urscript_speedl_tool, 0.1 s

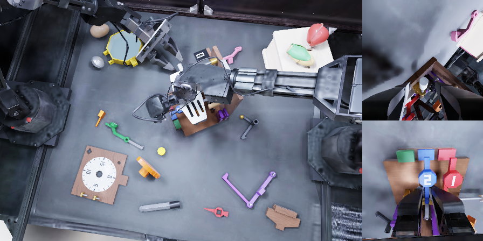R 17 681 203, 0 100 0, -39 0 92, 6. L -27 674 348, 75 48 -45, 64 -70 31, 34. Camera 718, -1 97 23, 100 1 0

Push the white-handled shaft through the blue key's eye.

speedl(in_tool([0.000, 0.000, 0.000, 0.00, 0.00, 0.00]), a=5) # right
rq_move(255) # right
speedl(in_tool([-0.003, 0.001, 0.032, 0.00, 0.00, 0.00]), a=5) # left
rq_move(122) # left
